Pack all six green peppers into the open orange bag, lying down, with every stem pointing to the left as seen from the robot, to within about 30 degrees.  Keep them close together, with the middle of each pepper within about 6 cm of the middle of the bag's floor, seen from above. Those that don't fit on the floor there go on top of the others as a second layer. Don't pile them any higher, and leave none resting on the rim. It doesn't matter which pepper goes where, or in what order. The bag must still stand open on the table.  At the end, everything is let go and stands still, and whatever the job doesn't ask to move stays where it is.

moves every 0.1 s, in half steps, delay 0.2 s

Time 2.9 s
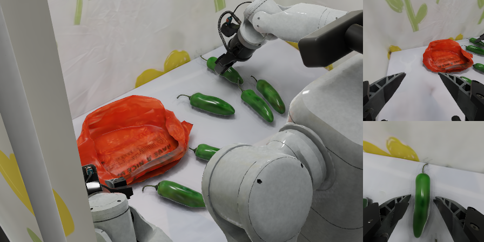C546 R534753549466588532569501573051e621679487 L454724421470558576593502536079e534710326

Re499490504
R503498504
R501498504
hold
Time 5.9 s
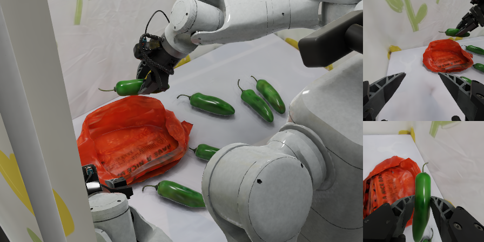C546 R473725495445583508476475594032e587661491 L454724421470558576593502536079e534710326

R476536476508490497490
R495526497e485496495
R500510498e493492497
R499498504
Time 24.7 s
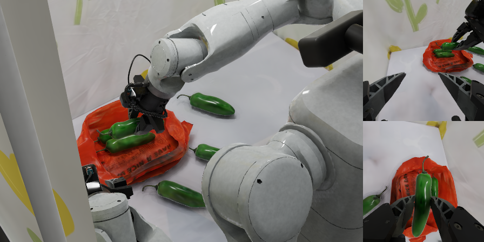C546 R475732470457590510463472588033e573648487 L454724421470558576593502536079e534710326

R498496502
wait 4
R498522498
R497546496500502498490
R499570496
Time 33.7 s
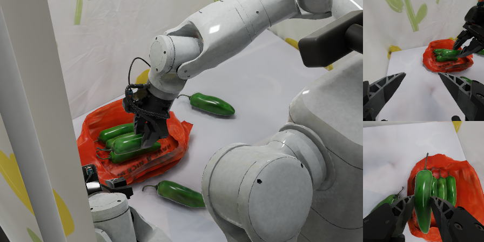C546 R479737463465593493462493592033e571645485 L454724421470558576593502536079e534710326

R500552498
R498538500
R498532498
R500518498
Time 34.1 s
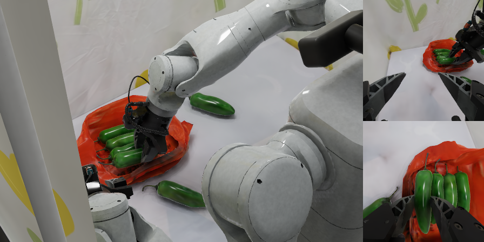C546 R479749463465594493463493593033e568650483 L454724421470558576593502536079e534710326

R499506496
hold
hold
R500500498500500500514
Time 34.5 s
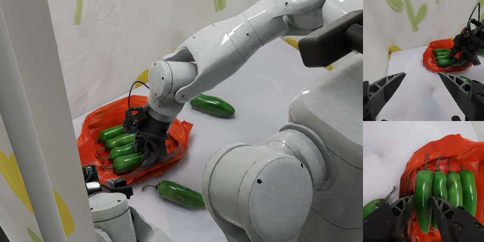C546 R479752463466594494463493593033e567652483 L454724421470558576593502536079e534710326

R500500498500500500506
hold
hold
hold
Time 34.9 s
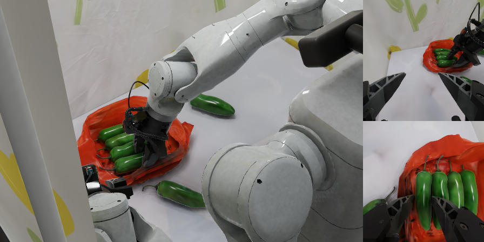C546 R479752463466594494463493593039e567652483 L454724421470558576593502536079e534710326

hold
hold
R500494500515500505500
R500486500533500513500
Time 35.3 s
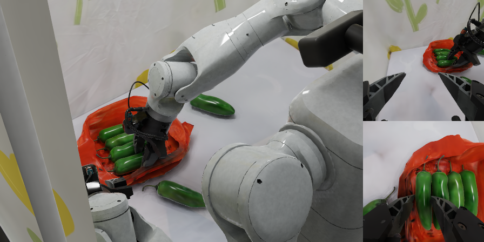C546 R479752463466594494463493593039e567652483 L454724421470558576593502536079e534710326

R503484493535498514500
R503486495533498513500
R502494502517498507506
R498498502502498502506
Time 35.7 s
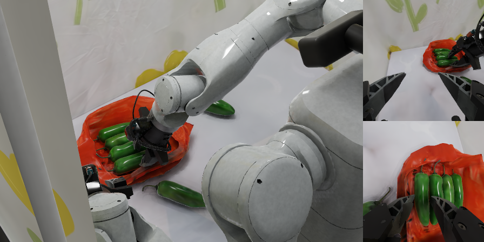C546 R478749465456588518466466587039e567652483 L454724421470558576593502536079e534710326

R497482509e496474499
R498466511e498462500
R513448494494506501500
R531442478484514501500
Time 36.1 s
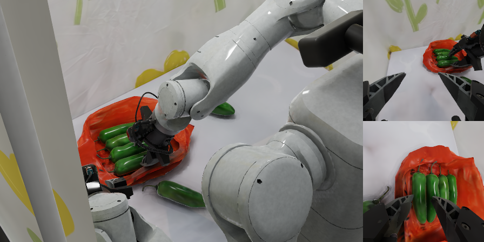C546 R478747464456588518465465587044e568650483 L454724421470558576593502536079e534710326

R556446460470532503518
R576456444462546505518
R584474425462552505509
R585484416466558502500
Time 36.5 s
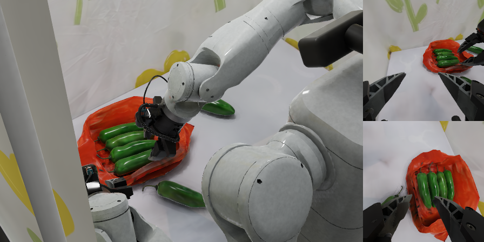C546 R489735457458590511487482598061e575648488 L454724421470558576593502536079e534710326

R575500418473554499500
R561510429481546497500e499552496
R541520446489530496500e492548491
R525526459491516497500
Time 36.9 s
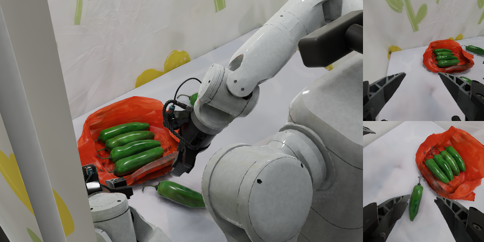C546 R502734444461591510524499597061e581653490 L454724421470558576593502536079e534710326

R511516482496508499500
R505506495
hold
hold
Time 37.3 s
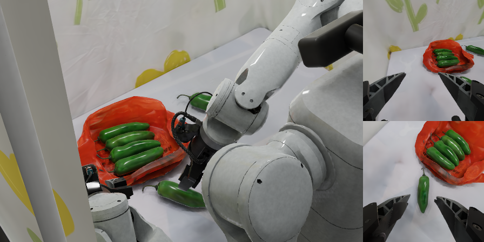C546 R507737437463593510535504594061e580660489 L454724421470558576593502536079e534710326

hold
R494518501500502500500
R490536502500506500500
R488554500500506500500
R486560500502506500500
R490554502
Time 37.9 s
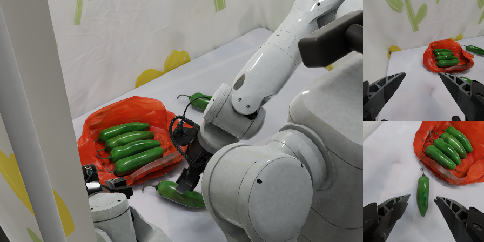C546 R505742438463592511537504593061e579662488 L454724421470558576593502536079e534710326

R492544501
R492534503498500498488
R494528503498500498488
R496514503500500500494
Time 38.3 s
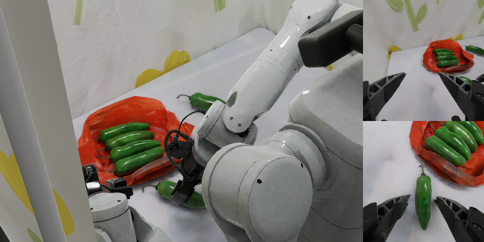C546 R503751438464592512539503592059e576666486 L454724421470558576593502536079e534710326

R500506500
hold
hold
R500500500500500500470
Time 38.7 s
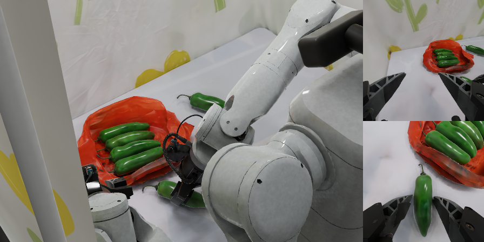C546 R502754438464593512539503592050e576668485 L454724421470558576593502536079e534710326

R500500500500500500470
R498500500500500500481
R500500500500500500482
R500500500500500500482
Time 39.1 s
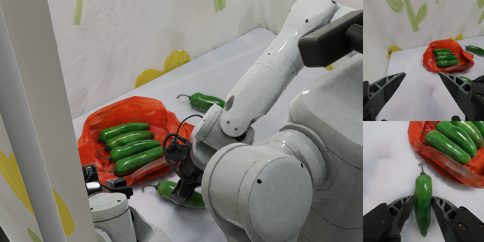C546 R502754438464593512539503592039e576667485 L454724421470558576593502536079e534710326

hold
R500480500
R500462500
R487432517501488508490
R477414532503476516490
R453418571504460522490
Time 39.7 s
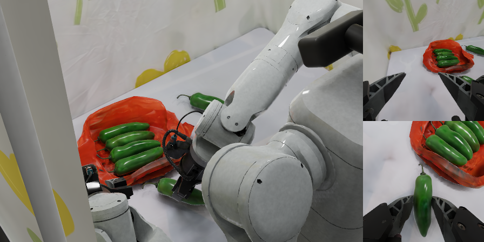C546 R502747438463592510535504593038e578664487 L454724421470558576593502536079e534710326

R437430596506446521490e573458534
R430448622512450510490e542470517
R425464620514458502490
R419474618520462497490
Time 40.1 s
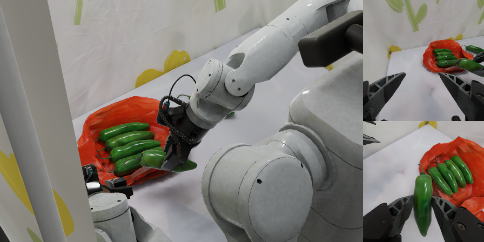C546 R492735450451587498503504600038e586655492 L454724421470558576593502536079e534710326

R418480614525466492490
R426488602527472491490
R433494593525478494490
R452504565519486495490
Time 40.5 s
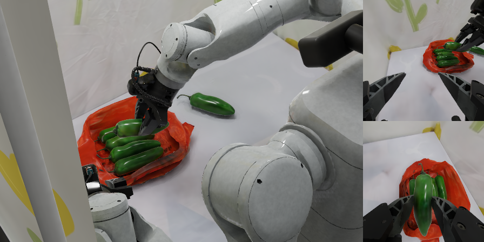C546 R477731472455589495473492596038e579648489 L454724421470558576593502536079e534710326

R469510544513492496490
R485508519506496499490
R495502509
hold
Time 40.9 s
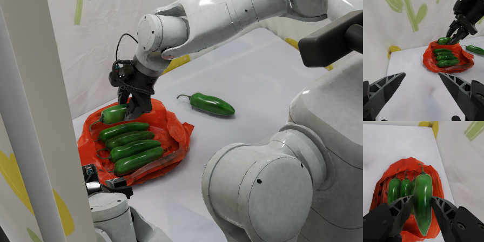C546 R468732484458591501463482591038e568644483 L454724421470558576593502536079e534710326

hold
hold
R500522498502498500490
R499542496502496500490
R499552494
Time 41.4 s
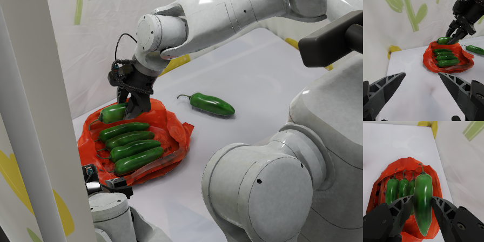C546 R468732484458591502463481591038e567645483 L454724421470558576593502536079e534710326

R497548496
R498540498
R498532498
R498516500
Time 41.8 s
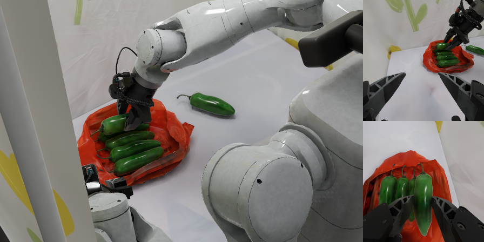C546 R468742483458591501461481590038e566650482 L454724421470558576593502536079e534710326

R498504500
hold
hold
hold
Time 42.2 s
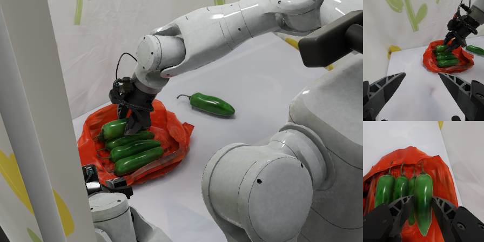C546 R467744483458591501462481590038e565652481 L454724421470558576593502536079e534710326

R498500500500500500514
R500500500500500500506
hold
hold
hold
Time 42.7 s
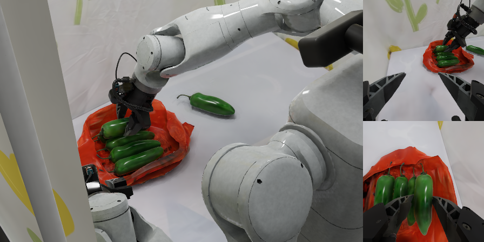C546 R467744483458591502462481590045e565652481 L454724421470558576593502536079e534710326

hold
hold
R504484499
R508466501
R518438511496506503500
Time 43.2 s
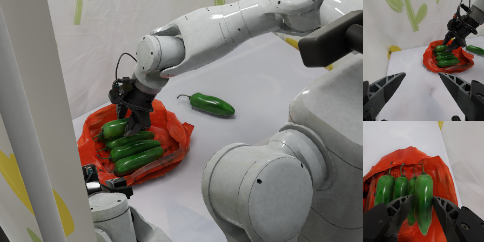C546 R468744483459591501461481590043e565651481 L454724421470558576593502536079e534710326

R530422519492512503500
R570432541485530507519
R607448555478544512519
R633478566479552506510e657522552
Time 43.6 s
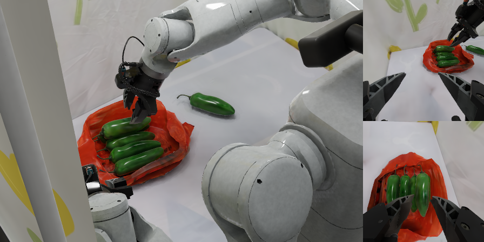C546 R473733485457591500469485594047e574646486 L454724421470558576593502536079e534710326

R637494564482554501500e646530532
R635512556485554495500
R636520560488552488500
R619526553489546484500
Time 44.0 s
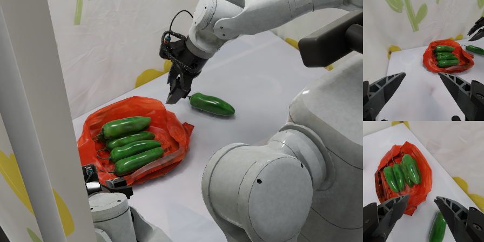C546 R499729498456590505506497600061e602648495 L454724421470558576593502536079e534710326

R606530551491540481500
R573530532494526487500
R546530522497518492500
R520518509497508496500
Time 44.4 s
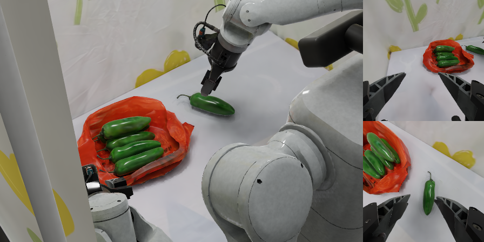C546 R522734509469594511537502593061e616650495 L454724421470558576593502536079e534710326

R509508505e498490500
Re496488501
hold
R496498501
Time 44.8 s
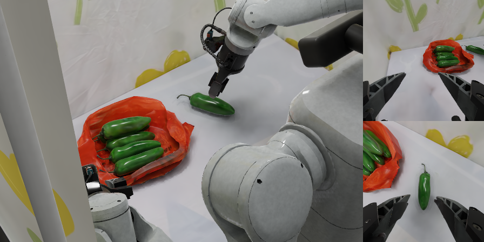C546 R527738511472595511542502591061e618650495 L454724421470558576593502536079e534710326

hold
hold
hold
hold
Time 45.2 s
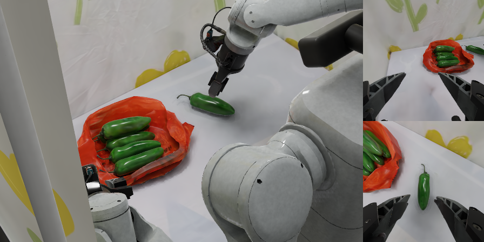C546 R527737511472595511542502591061e617650495 L454724421470558576593502536079e534710326

R496518503502502500500
R491536506
R491554506504500497500
R489560506503500495500
R490554502
R492546503
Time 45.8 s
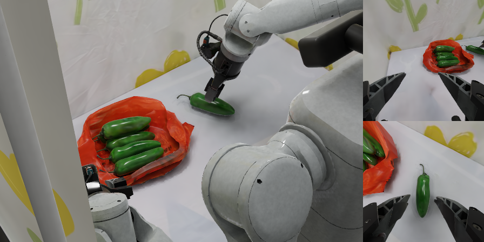C546 R524746512473595513542499591061e613652495 L454724421470558576593502536079e534710326

R496534503500500500489
R498528500500500500489
R500516500500500500493e490496500
R502508500e492492501
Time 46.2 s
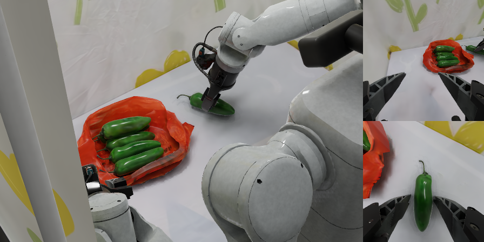C546 R523753513473595513542499591052e609655495 L454724421470558576593502536079e534710326

hold
hold
hold
hold
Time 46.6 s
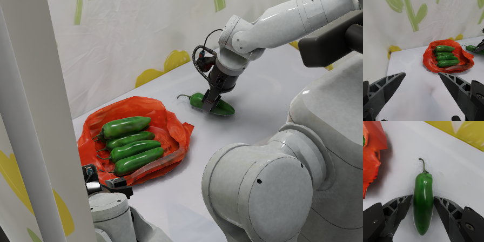C546 R523754513473595513542499591050e608655495 L454724421470558576593502536079e534710326

R500498500500500500470
R500500500500500500470
R500500500500500500479
R500500500500500500480
R500500500500500500481
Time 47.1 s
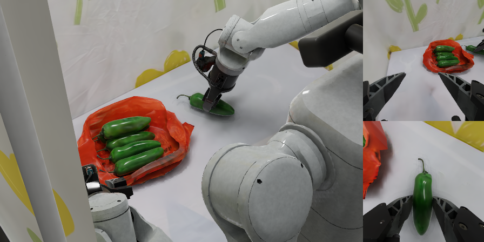C546 R523754513473595513543499591040e609654495 L454724421470558576593502536079e534710326

R500500500500500500481
R500478500
R500458500
R481426493503494504490
R462408480505486505490
R423412456510470508490
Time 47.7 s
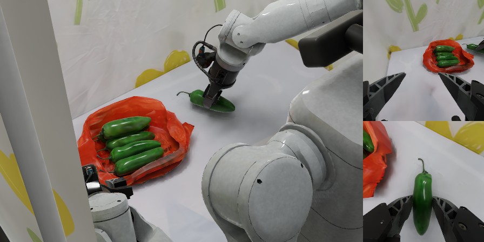C546 R522749512473595513542500591040e609652496 L454724421470558576593502536079e534710326

R398424438512458510490
R386444416511450506490
R386456416513448504490
R385470412518446501490
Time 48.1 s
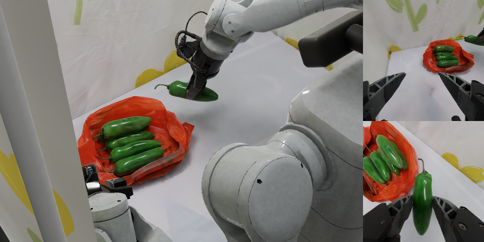C546 R507733502465593511520495598040e602646495 L454724421470558576593502536079e534710326

R387476412522446498490
R400492414521450494490e384464453
R414502428523456494490e393466443
R443514455520470497490
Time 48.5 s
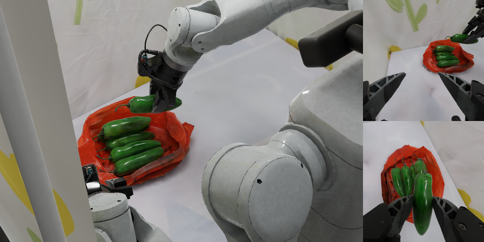C546 R484728484462592508481483597040e582642490 L454724421470558576593502536079e534710326

R467524471512482498490
R488518492506494497490
R497508496e490492492
Re497490496
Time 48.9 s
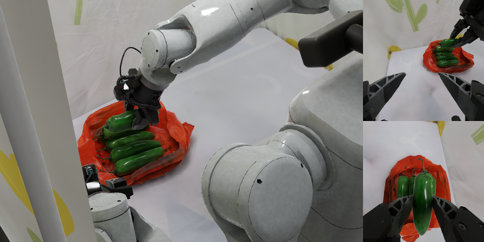C546 R473731474462592511462473588040e568639483 L454724421470558576593502536079e534710326

R499498504
R499498504
hold
hold
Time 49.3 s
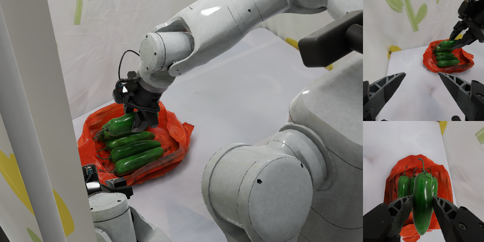C546 R473731475463592512462474589040e567639482 L454724421470558576593502536079e534710326

hold
R498520498500502502490
R495540497500504502490
R498554490
R498552490
R499542494
R499534496e486506488
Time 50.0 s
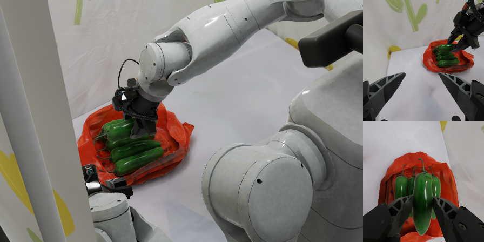C546 R472739474462591513464472589040e565643481 L454724421470558576593502536079e534710326

R500518498e488498492
R500504502
hold
hold
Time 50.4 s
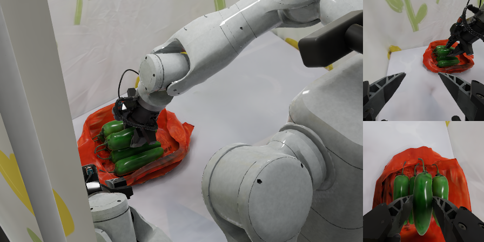C546 R472743474462592512464473589040e563645480 L454724421470558576593502536079e534710326

hold
hold
R500502500500502500514
R502502500500502500506
hold
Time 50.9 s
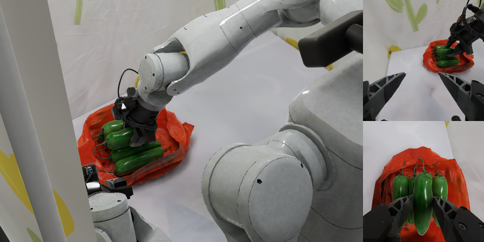C546 R472743474462592513464473589042e563645480 L454724421470558576593502536079e534710326

hold
hold
hold
hold
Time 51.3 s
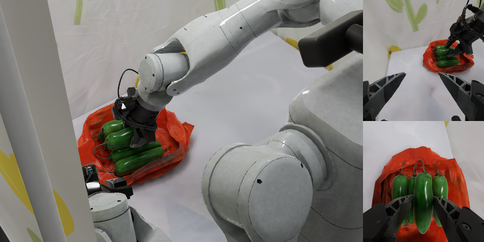C546 R472743474462592513465473589045e563645480 L454724421470558576593502536079e534710326

R504482499
R506466499
R505450503500500502534
R507446505500500500534
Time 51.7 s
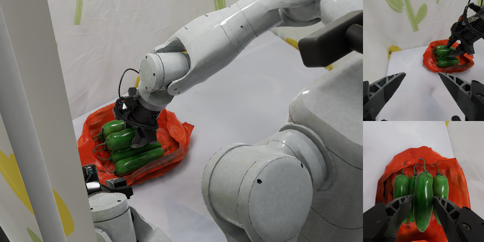C546 R473741473462592513465473590045e564643480 L454724421470558576593502536079e534710326

R518440511500500500521
R529436513
R529450515e530446507
R522464510e520450501
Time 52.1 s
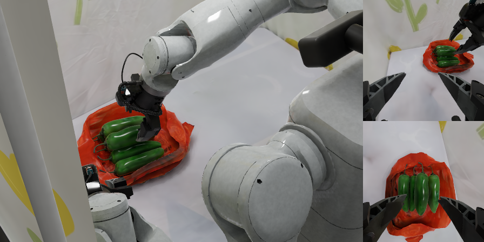C546 R476731475463592512465473590078e568637482 L454724421470558576593502536079e534710326

R512482510
R503494506
hold
hold
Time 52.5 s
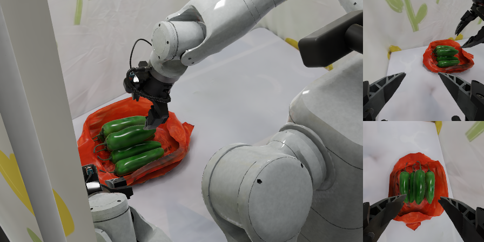C546 R480725476462592513465473590078e572630483 L454724421470558576593502536079e534710326

hold
hold
hold
hold
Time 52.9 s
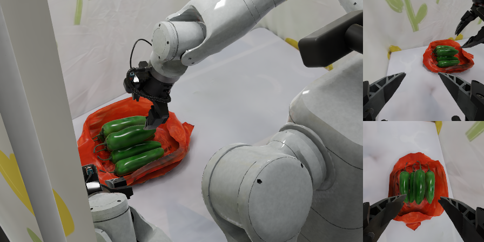C546 R480725476462592513465473590078e572630483 L454724421470558576593502536079e534710326

hold
hold
hold
hold
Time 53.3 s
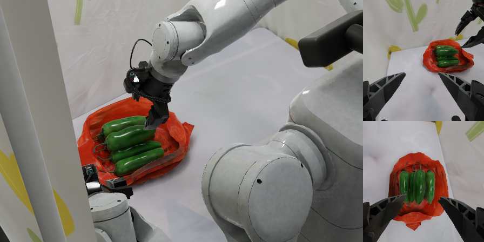C546 R480725476462592512465473590078e572630483 L454724421470558576593502536079e534710326

hold
hold
hold
